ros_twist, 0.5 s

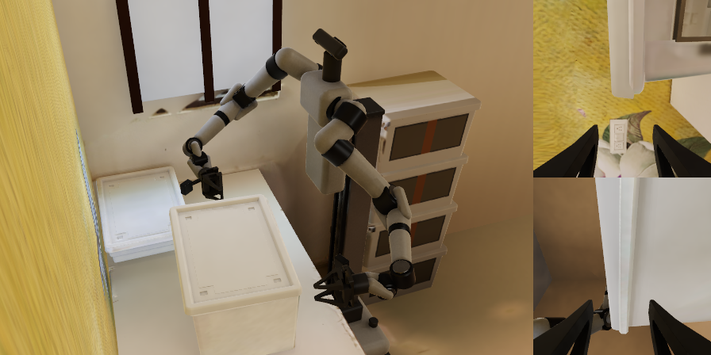R 383 14 273, -14 99 -1, -1 -1 -100, 44. L 261 549 280, 98 -19 -10, -9 2 -100, 44. Camera 756 1497 1381, -28 -78 -56, -94 34 0

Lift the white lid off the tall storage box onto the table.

right_twist: {linear: {x: 0.000, y: 0.030, z: 0.008}, angular: {x: 0.00, y: 0.00, z: 0.00}}
right_gripper: {position: 0.045}
left_twist: {linear: {x: 0.028, y: -0.010, z: 0.004}, angular: {x: -0.02, y: -0.01, z: 0.00}}
left_gripper: {position: 0.045}
